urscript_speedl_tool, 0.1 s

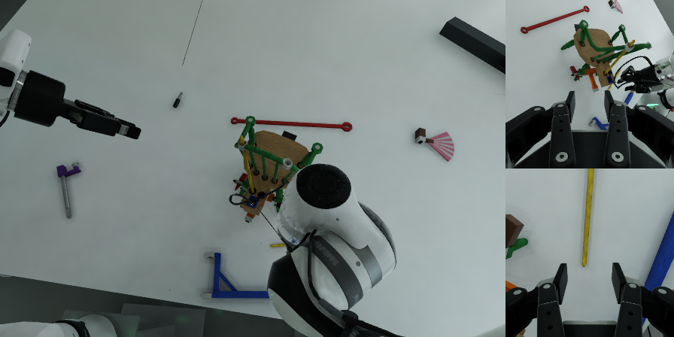R 92 666 141, 0 100 1, 18 1 -98, 50. L -225 428 295, 72 69 7, 56 -53 -63, 40. Camera 756, 1 89 45, 100 -1 0

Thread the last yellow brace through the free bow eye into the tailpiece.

speedl(in_tool([-0.043, 0.004, 0.079, 0.00, -0.03, 0.16]), a=5) # right
rq_move(110) # right
speedl(in_tool([-0.029, -0.060, -0.055, 0.39, -0.29, -0.29]), a=5) # left
rq_move(139) # left
